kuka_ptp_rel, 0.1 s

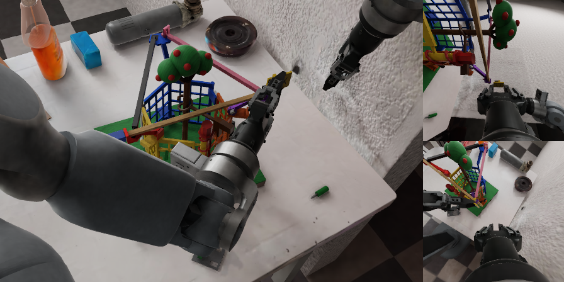R joints 82 72 -147 105 119 -27 -20, 483 -277 259, 21 6 -98, 63 -77 9, 19. L joints -29 -75 112 -110 149 -28 62, 489 -169 289, 65 -76 -1, 4 3 100, 35. Camera 66 184 845, 51 -28 -81, -38 -92 8

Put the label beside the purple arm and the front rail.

R: GRIP(19.3)
L: PTP_REL {A1 -0.32, A2 -0.83, A3 0.51, A4 0.37, A5 -0.44, A6 0.10, A7 0.42}
L: GRIP(0.0)
